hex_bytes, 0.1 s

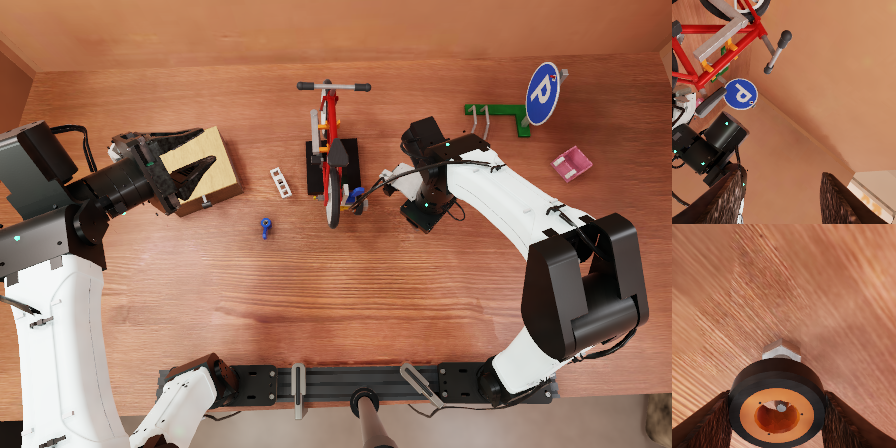R 158 729 257, 0 100 0, 67 0 74, 43. L -196 455 264, 69 30 66, -21 -79 58, 41. Camera 786, -2 95 32, 100 2 0

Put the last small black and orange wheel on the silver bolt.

7FE7FC83280080080097C8008008008008008008BD
